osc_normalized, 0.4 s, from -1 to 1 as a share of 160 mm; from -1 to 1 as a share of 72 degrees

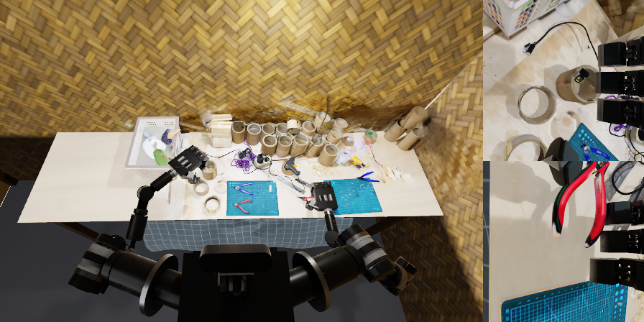R 411 -448 43, 0 -1 -100, -79 61 -1, 32, tips -110 -60 134, -113 -115 126, -86 -131 125, -53 -137 121. L 502 186 221, 0 0 -100, 99 -12 0, 46, tips -109 65 132, -112 117 133, -87 135 132, -64 155 125. Camera -106 -2 1378, 51 -3 -86, -3 -100 2

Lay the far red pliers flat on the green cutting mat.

[-0.040, 0.562, -0.001, -0.001, -0.001, 0.077, 0.46, 0.000, 0.000, 0.000, 0.000, 0.000, 0.000, 0.000, 0.000, 0.000, 0.000, 0.000, 0.000, 0.000, 0.000, 0.000, 0.000, 0.000, 0.000, 0.20, 0.000, 0.000, 0.000, 0.000, 0.000, 0.000, 0.000, 0.000, 0.000, 0.000, 0.000, 0.000]
